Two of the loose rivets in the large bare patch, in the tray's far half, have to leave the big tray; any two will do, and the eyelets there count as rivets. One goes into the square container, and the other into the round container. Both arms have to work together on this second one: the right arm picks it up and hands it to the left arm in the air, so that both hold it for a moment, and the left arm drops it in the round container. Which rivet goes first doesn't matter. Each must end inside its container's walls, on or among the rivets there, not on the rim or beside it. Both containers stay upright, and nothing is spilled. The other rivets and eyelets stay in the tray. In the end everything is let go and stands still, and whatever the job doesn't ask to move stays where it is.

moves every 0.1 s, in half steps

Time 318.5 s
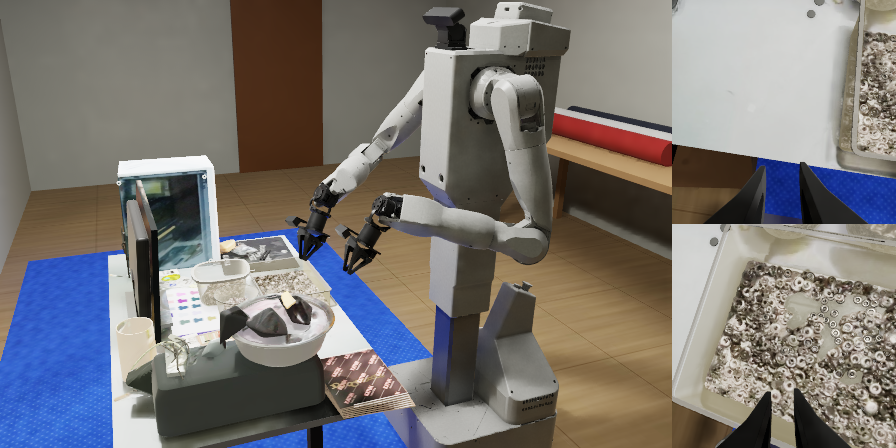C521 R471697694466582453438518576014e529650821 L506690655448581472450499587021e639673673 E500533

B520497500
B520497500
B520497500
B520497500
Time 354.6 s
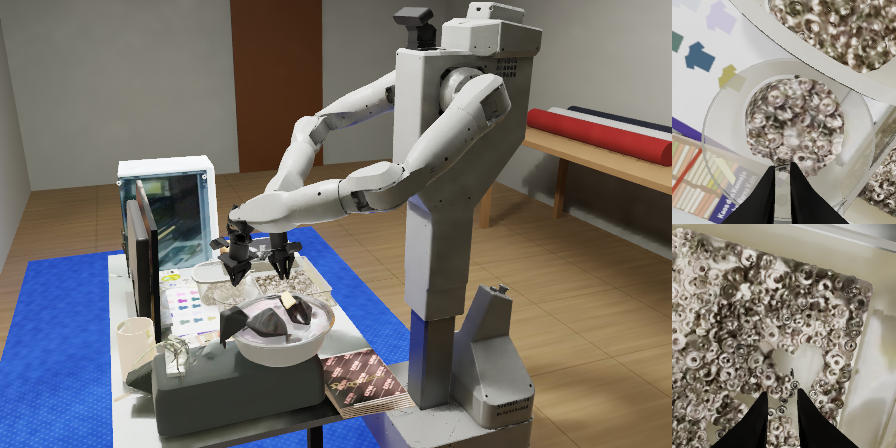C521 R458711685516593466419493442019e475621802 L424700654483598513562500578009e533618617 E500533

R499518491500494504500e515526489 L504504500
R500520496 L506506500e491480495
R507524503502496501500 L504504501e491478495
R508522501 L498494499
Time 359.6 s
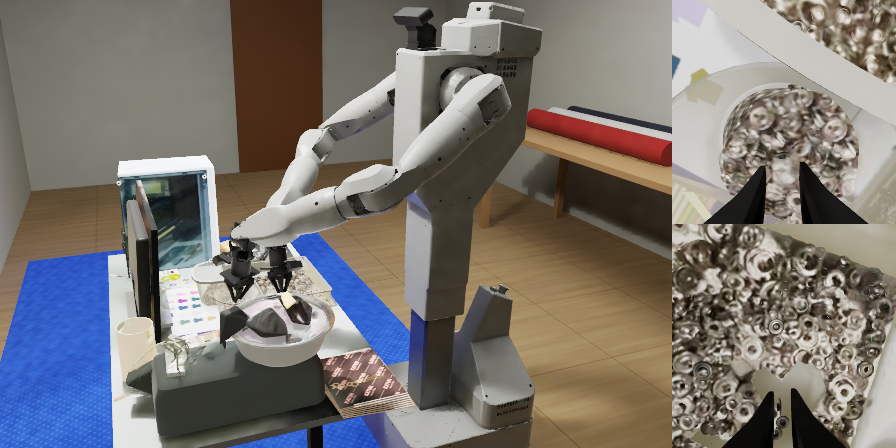C521 R456724682512594467423488437009e481631795 L424714656483598513562500578021e531621623 E500533

R502500501500500500495
R501502503501500498495
hold
hold
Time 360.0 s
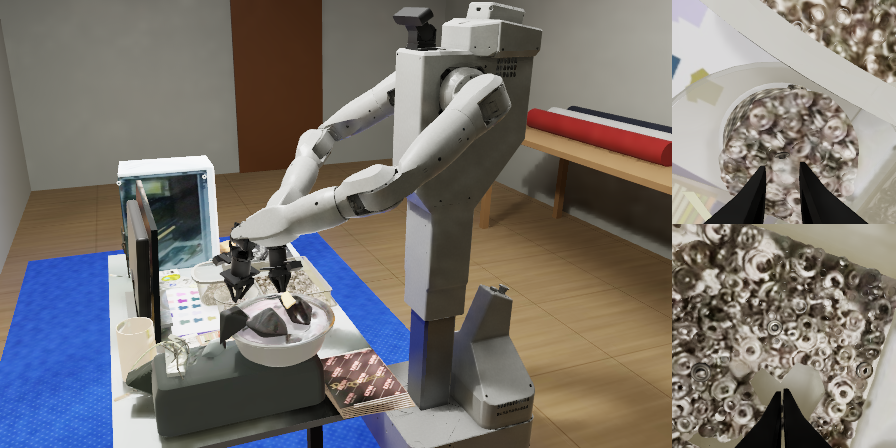C521 R455725682513593467423488437002e481632795 L424714656483598513562500578021e531621623 E500533

hold
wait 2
R499456504499516497500 L500458500
R495414509499530497500 L499416502
R492396527497534497500 L511390494503498503500
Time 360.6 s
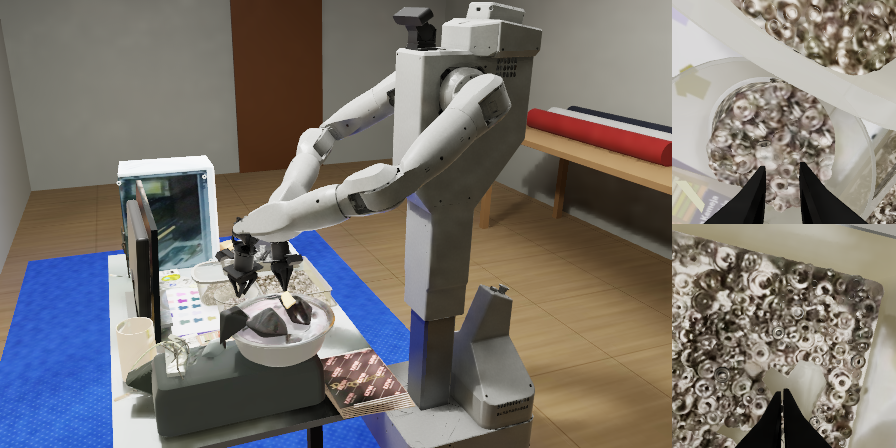C521 R458719682512593466417491445002e481631798 L427711658485598513563499578021e532620621 E500533

R475404548497536497500 L509376478506492513500
R471422553499534497500 L533410465508488518500
R474436552501532498500 L558454460508486518500
R486454537501524498500 L565492469508488512500e580500437
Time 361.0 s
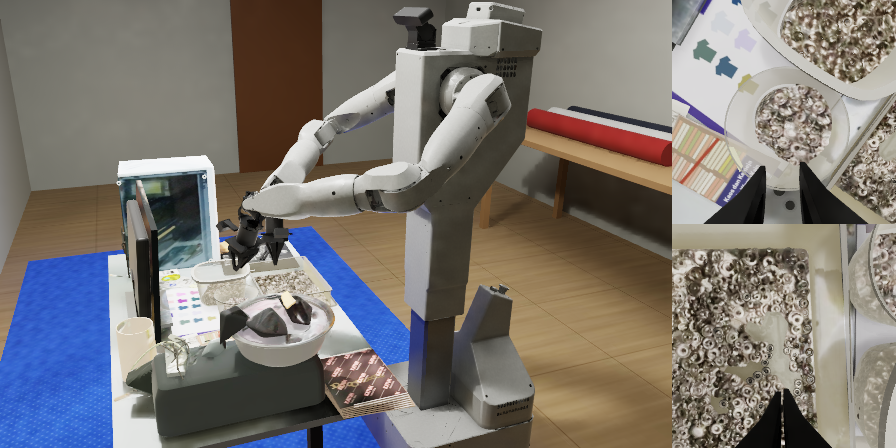C521 R449699691503592462405490470002e481627812 L429688653468593516556504583021e545615605 E500533

R478462528500524496500 L581512478514488509500e589502440
R466456517498530495500 L572492474512486518500
R470470512499522497500 L539472481510490519500
R460484499499518497500 L551494473508490512500
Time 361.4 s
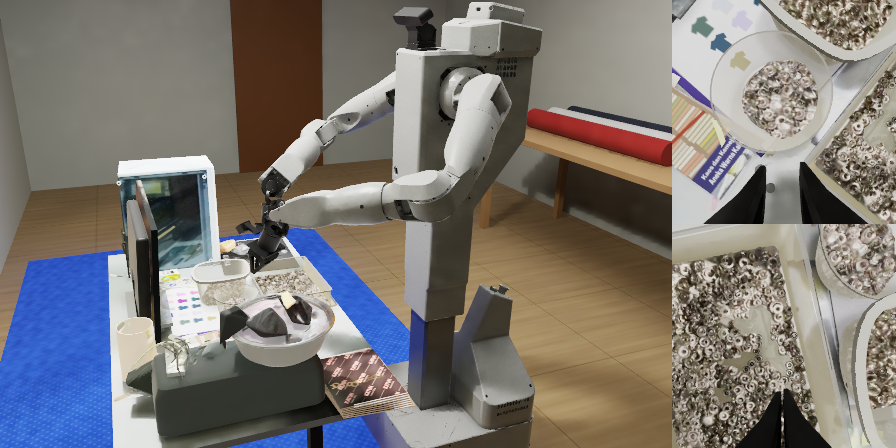C521 R445693693500592460401493485002e483627814 L440688649457588520549504587021e561617596 E500533

R441492492500524496500 L555498474509488514500e573488460
R440494490501524498500 L557492492512490513500e568482462
R442496478498522499500 L557496475506490511500
R441500475499522497500 L542480469506488517500
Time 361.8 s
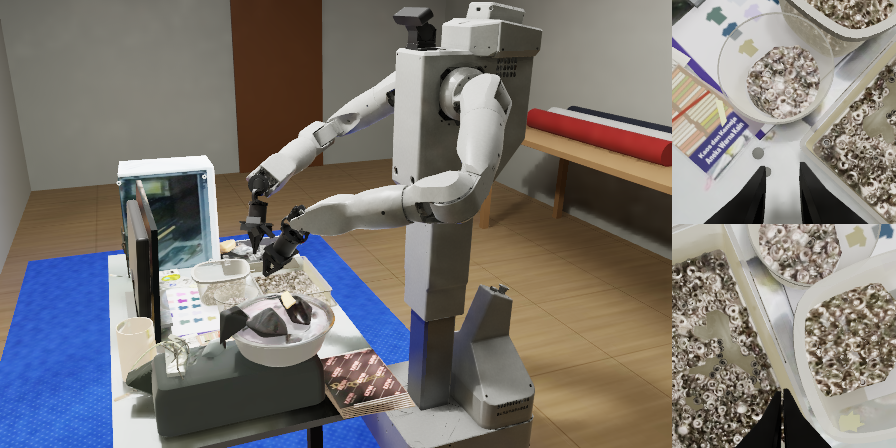C521 R433692692494592461400494500002e482628811 L448688647449583522543503590021e572616591 E500533

R443506470498522495500 L548480480510488519500
R436506471500522496500 L560494478511488515500
R432504472499522497500e487498446 L562500477510488512500
R438502472499520497500e485494449 L555496478508488512500
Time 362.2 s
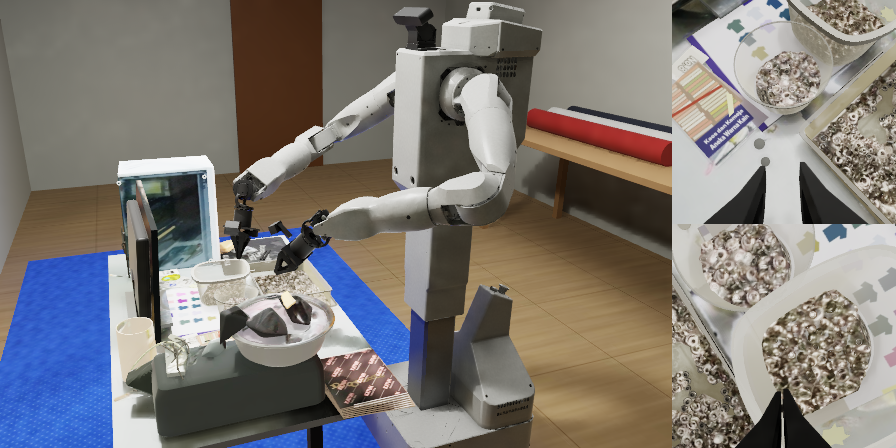C521 R420694687491592461402497517002e481631800 L458684643435573523534501594021e587615586 E500533

R457492479498512499500 L535492486505492508500
R467492481498510499500 L516494493
R467496485499512497500 L503496499
R469496486501512498500 L499494504
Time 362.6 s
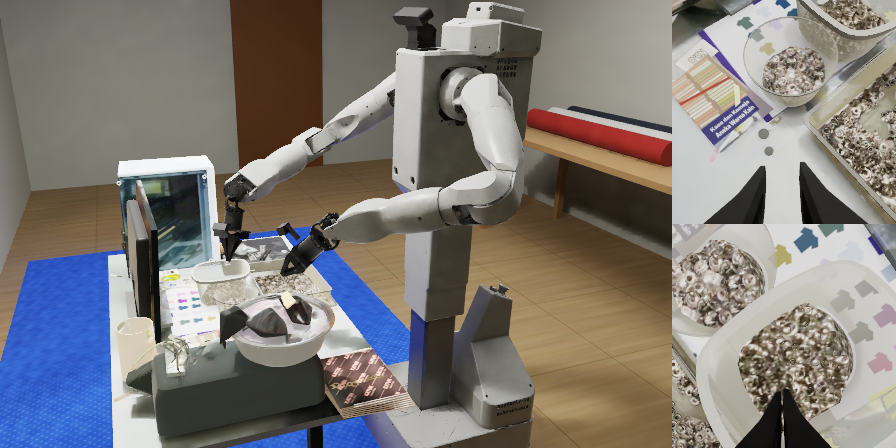C521 R413695684489592461403499525002e480630794 L461684640433571522532501595021e592614585 E500533

R475498486500508500500e487484478 L501494503
R479494488498506499500e487480484 L501496503
R476486491499506502500 L499496502
R474490494499506502500
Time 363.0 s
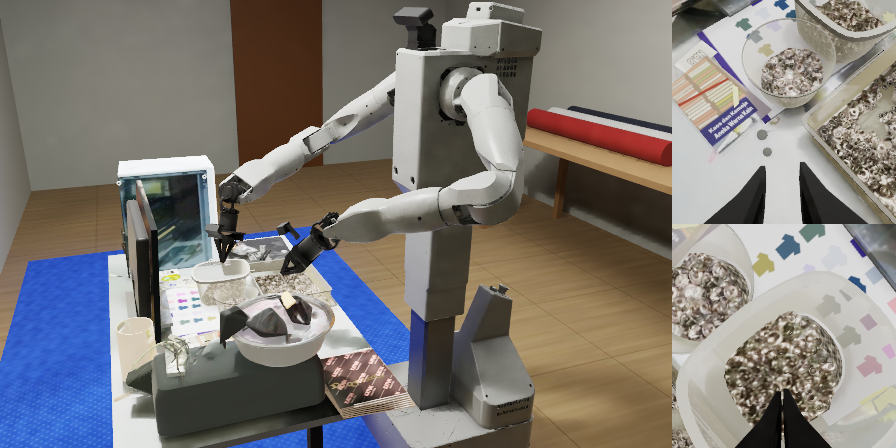C521 R408695683487592462405499530002e478629790 L461684641433571522532501595021e592614585 E500533

R484496492
R487494490500504500500
R487492490498504499500
R495494492e489482496
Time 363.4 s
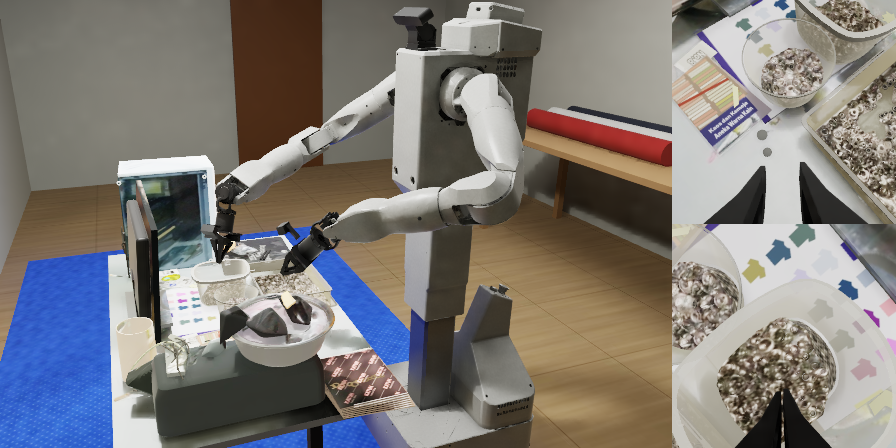C521 R406695681487591462405500532002e478629788 L461684641433571522532501595021e592614585 E500533

R497494497e489482500
R490486498
R489486500
R497494501
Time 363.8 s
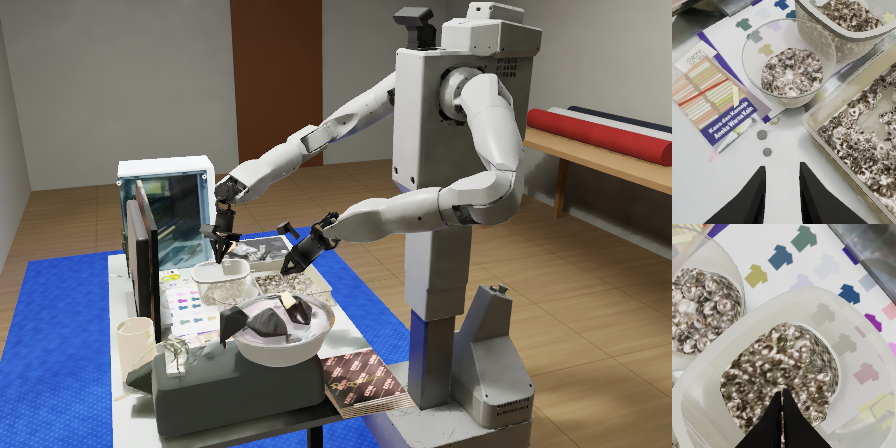C521 R406695680487591462405500532002e477627787 L461684641433571522532501595021e592614585 E500533

R498494499
R497496501
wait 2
R497526501
R497548503
R499556504
R506538500
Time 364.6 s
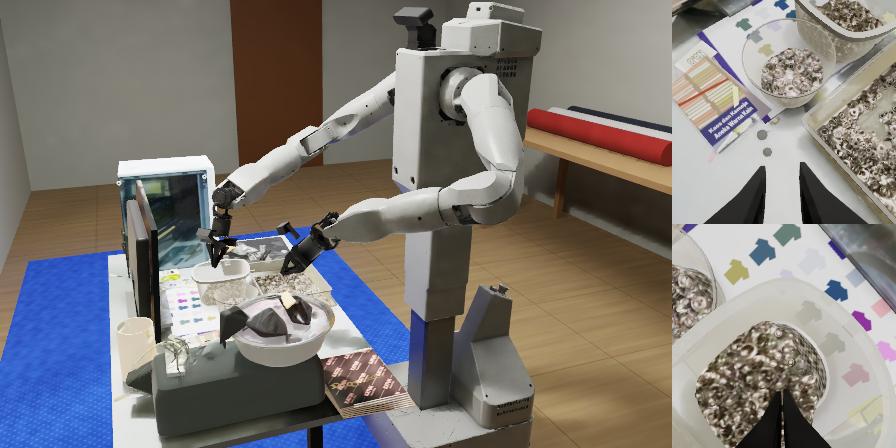C521 R403701683485591462406499534002e477628786 L461684641433571522532501595021e592614585 E500533

R511534494
R507528494
R507526494e495494490
R503524499e494490493
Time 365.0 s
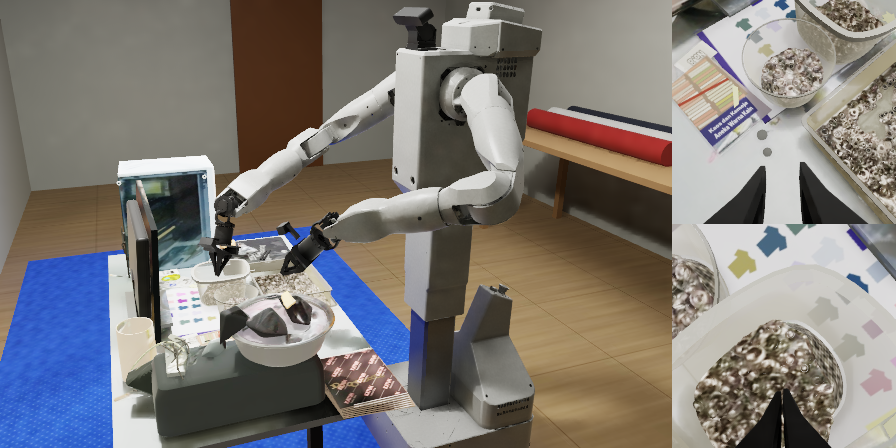C521 R405707682487591461405500532002e478629784 L461684641433571522532501595021e592614585 E500533

R499518502
R494510500
R498508495
R503512493
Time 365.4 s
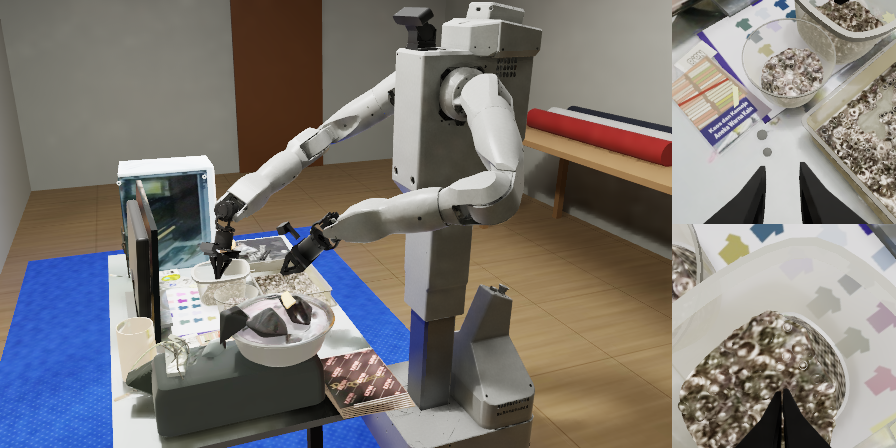C521 R404710683486591462405500533002e478629784 L461684641433571522532501595021e592614585 E500533

R504514495
R503508497
R503504497e496492499
R503500497e494490498
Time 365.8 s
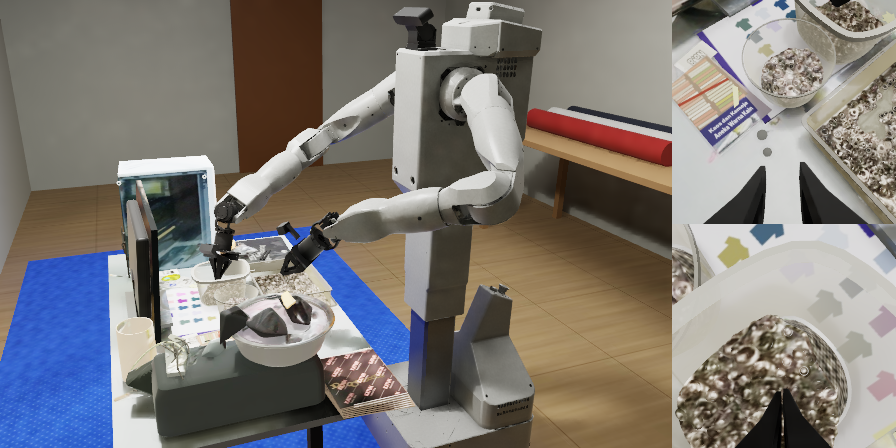C521 R405712682487591461405500532002e478629783 L461684641433571522532501595021e592614585 E500533

hold
R499496497
R500494496
hold
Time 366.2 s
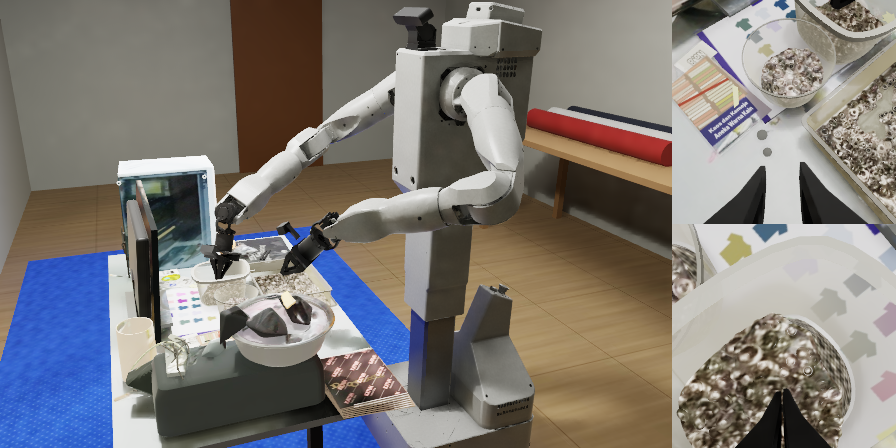C521 R405712682487591462405500532002e477629783 L461684641433571522532501595021e592614585 E500533

hold
hold
hold
R500500500502500501521
R500498500500500500521
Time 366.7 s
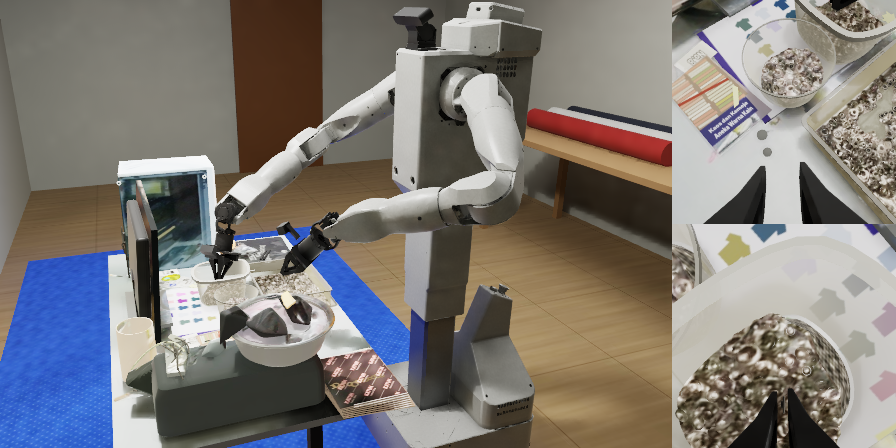C521 R405712682486591462405499532013e477629783 L461684641433571522532501595021e592614585 E500533

R500496500500500500515
hold
hold
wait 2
R500454500
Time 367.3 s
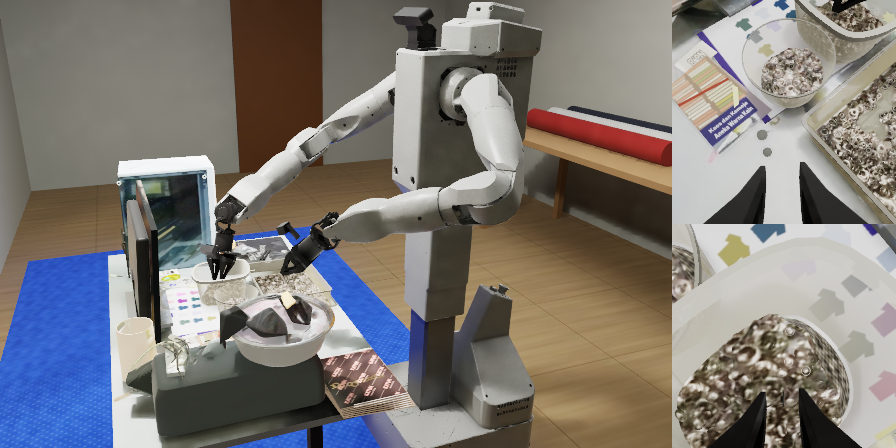C521 R405711682486592463405499533021e477628784 L461684641433571522532501595021e592614585 E500533

R500410500
R512388509492506503500
R512388530488514508500
R537440555486520509500
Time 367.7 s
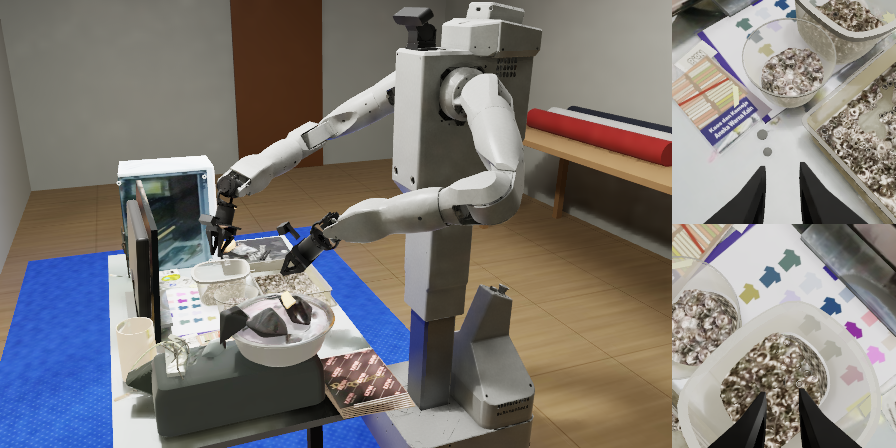C521 R405686681479587456408497538021e477626794 L461684641433571522532501595021e592614585 E500533

R561500569484522507500
R562534561491516501500e543528588
R566528556487518501500e544518590
R550504549484518507500
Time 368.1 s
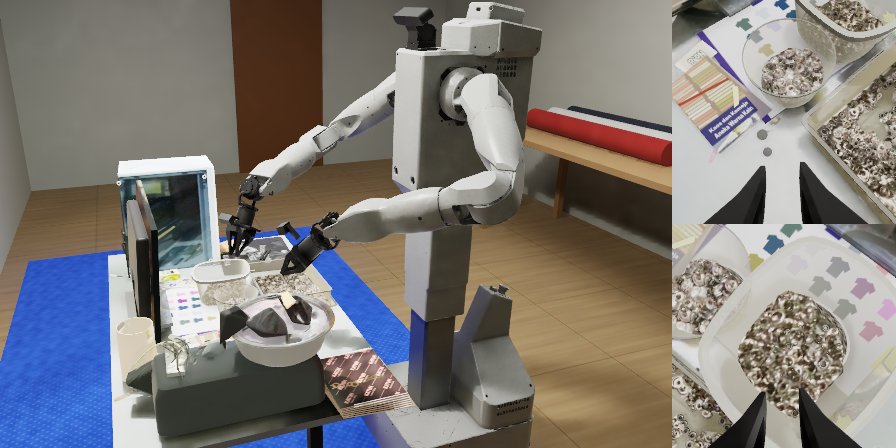C521 R417691692471583453413498550021e485632810 L461684641433571522532501595021e592614585 E500533

R530490544486516509500
R527506530493508502500
R527512523496508500500
R522508521495508502500e510488534
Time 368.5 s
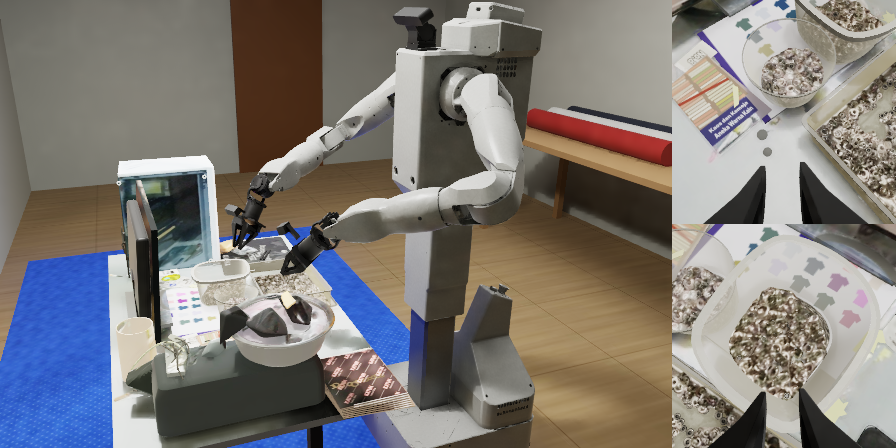C521 R418689698464579451418497557021e490634818 L461684641433571522532501595021e592614585 E500533

R530508518493506502500e508484535
R518498520495506502500
R497488520495508507500
R506496513495506502500
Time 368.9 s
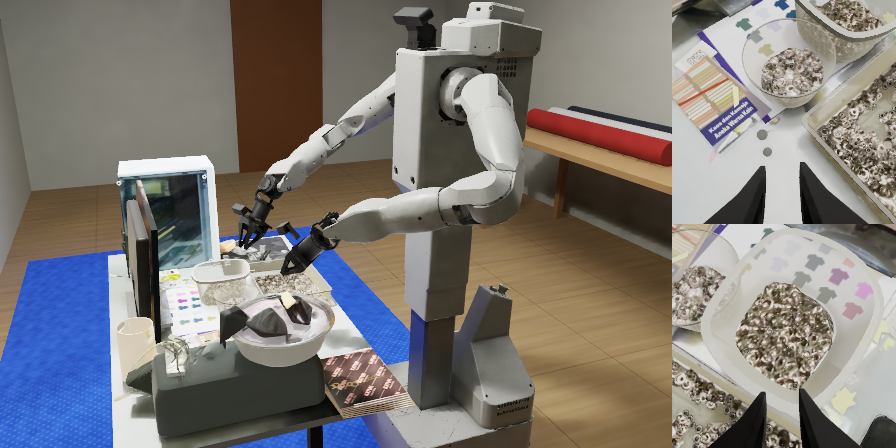C521 R422689700460576449421498561021e492633824 L461684641433571522532501595021e592614585 E500533

R515502512496504500500
R518506514496504500500e505490521
R516506513497504501500e503488520
R505500510
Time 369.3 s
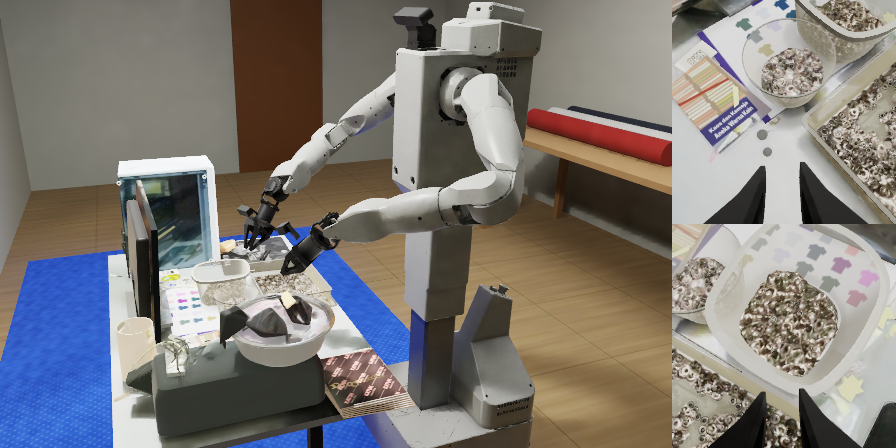C521 R426692702459576449422500562021e494632827 L461684641433571522532501595021e592614585 E500533

R499494504
R496490499
R500496500
hold
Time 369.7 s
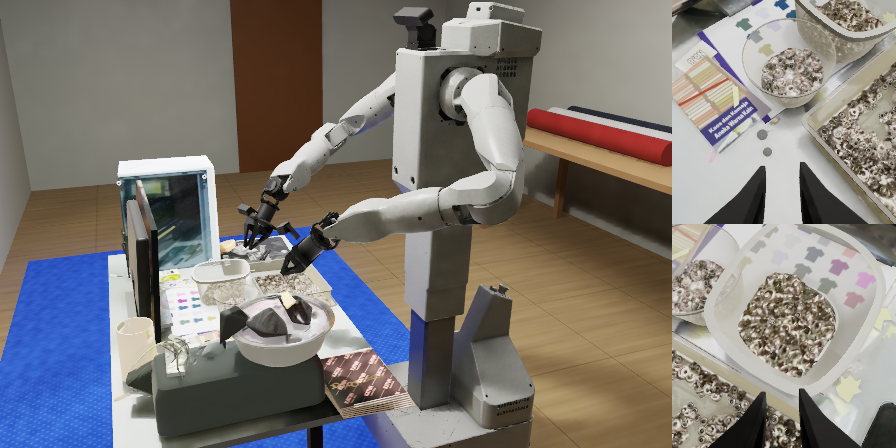C521 R426691702458575449422499563021e494632827 L461684641433571522532501595021e592614585 E500533

hold
hold
hold
hold
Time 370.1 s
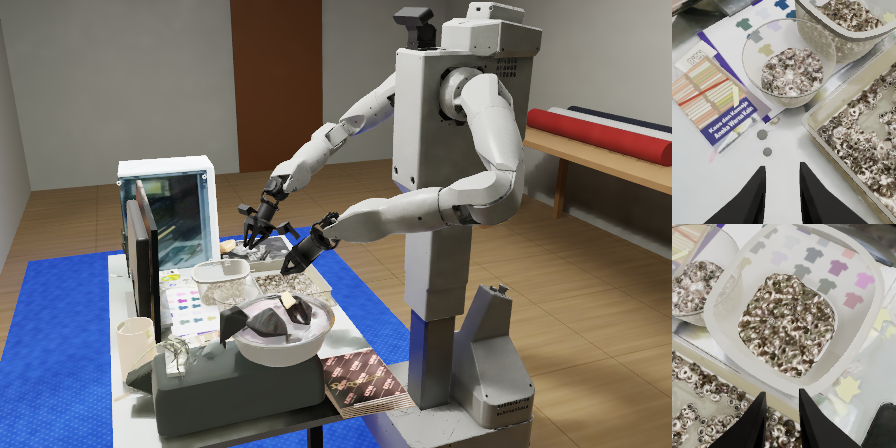C521 R426691702458575449422499563021e494632827 L461684641433571522532501595021e592614585 E500533

hold
hold
hold
hold
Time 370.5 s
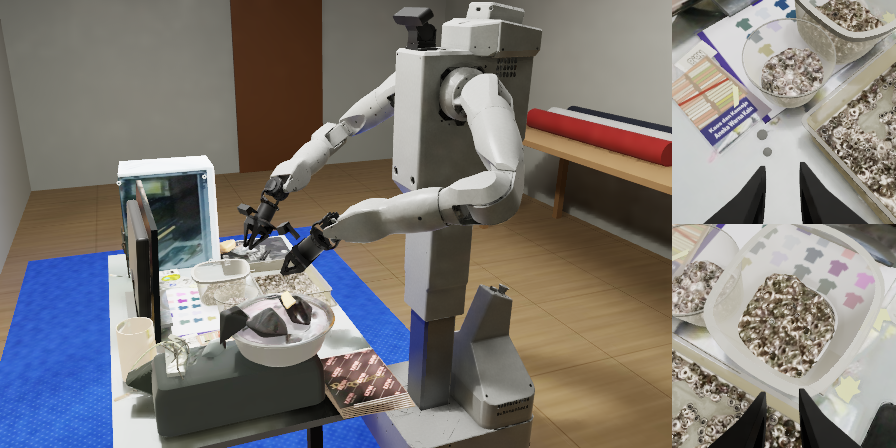C521 R426691702458575449422499563021e494632827 L461684641433571522532501595021e592614585 E500533

hold
hold
hold
hold
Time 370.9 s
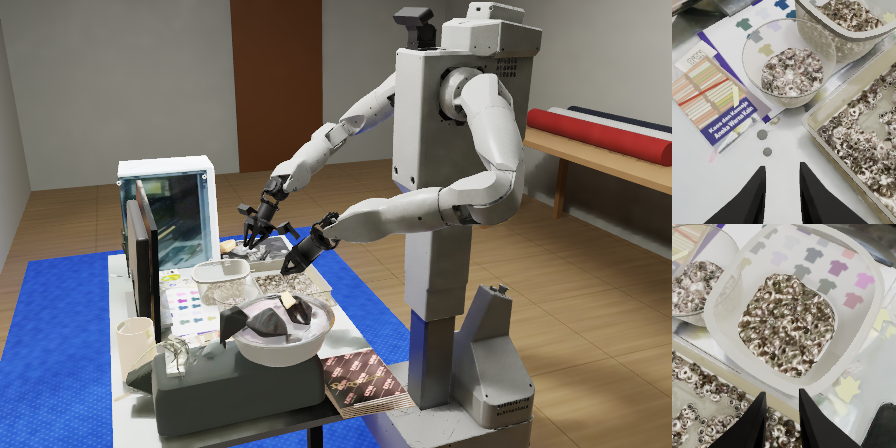C521 R426691702458575449422499563021e494632827 L461684641433571522532501595021e592614585 E500533

done
